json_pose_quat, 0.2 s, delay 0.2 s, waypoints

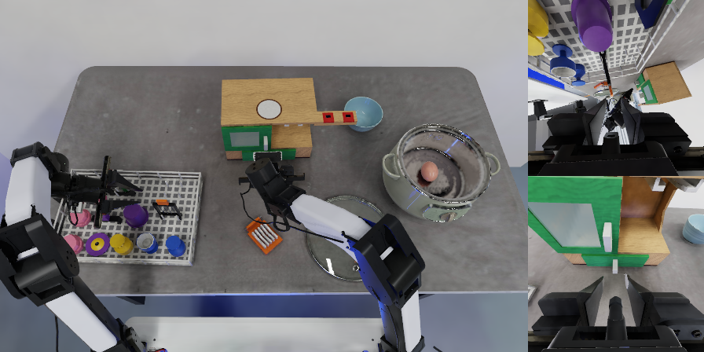R 454 -17 74, 76 4 -64, 4 -100 0, 37. L 337 306 149, 11 -80 -58, 98 -2 21, 27. Camera -4 8 915, 46 -1 -89, 0 -100 1
{"right": {"position": [0.454, -0.017, 0.074], "rotation": [0.011, -0.906, -0.019, -0.422], "gripper": 0.037}, "left": {"position": [0.337, 0.306, 0.149], "rotation": [0.380, 0.670, 0.586, -0.252], "gripper": 0.027}}

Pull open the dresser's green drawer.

{"right": {"position": [0.484, -0.016, 0.050], "rotation": [0.010, -0.909, -0.021, -0.417], "gripper": 0.036}, "left": {"rotation": [0.379, 0.669, 0.587, -0.254], "gripper": 0.026}}
